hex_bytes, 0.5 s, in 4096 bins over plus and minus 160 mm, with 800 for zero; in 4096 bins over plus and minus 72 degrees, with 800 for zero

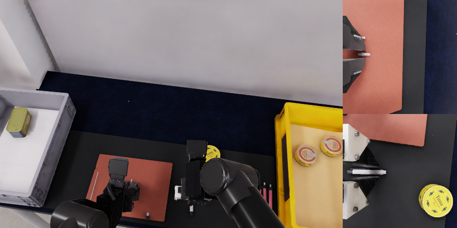R 66 984 326, 0 98 21, 100 0 -3, 21. L -138 983 369, 8 77 64, 99 0 -13, 14. Camera 1001, 0 83 55, 100 0 0

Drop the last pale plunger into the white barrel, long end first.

7F57FE8058028017F3FFF8077FB800803802803FFF
